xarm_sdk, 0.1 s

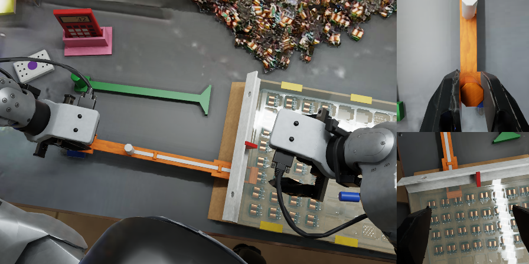R 249 -41 141, -10 49 -86, 99 16 -2, 78. L 141 243 63, 13 -46 -88, -96 -28 1, 18. Camera 100 17 724, 20 11 -97, 47 -88 0
right.set_servo_cartesian([248.8, -40.8, 140.7, -178.8, -30.2, 98.8])
right.set_gripper_position(833)
left.set_servo_cartesian([140.9, 242.8, 63.4, 179.5, -28.5, -73.6])
left.set_gripper_position(191)

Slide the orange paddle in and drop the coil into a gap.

right.set_servo_cartesian([253.8, -44.5, 142.7, -179.3, -29.9, 98.0])
right.set_gripper_position(850)
left.set_servo_cartesian([134.6, 263.4, 62.4, 179.2, -27.7, -73.4])
left.set_gripper_position(0)
